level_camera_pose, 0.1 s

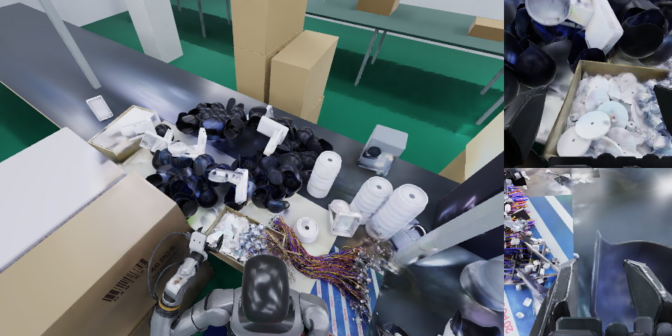R 447 936 34, 52 53 67, 78 3 -63, 35. L -163 811 330, 30 30 91, 95 0 -32, 82. Camera 1025, -1 78 62, 100 1 0
R612734258552553567578503437035 L459703333530530591595500468082

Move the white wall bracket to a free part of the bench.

R612733257553553566577501437037
